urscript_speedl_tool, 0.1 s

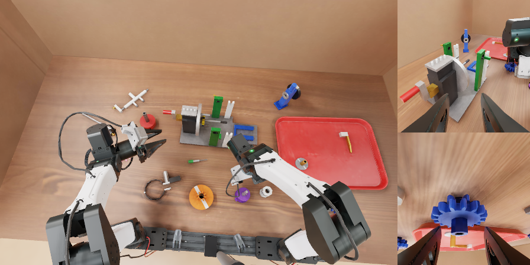R 250 817 213, 47 86 19, -32 -4 95, 48. L -114 687 282, 89 14 44, 45 -1 -89, 36. Camera 868, 1 92 40, 100 -2 0

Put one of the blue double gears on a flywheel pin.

speedl(in_tool([0.001, 0.004, 0.001, 0.00, 0.00, 0.00]), a=5) # right
rq_move(128) # right
speedl(in_tool([0.000, 0.000, 0.000, 0.00, 0.00, 0.00]), a=5) # left
rq_move(156) # left
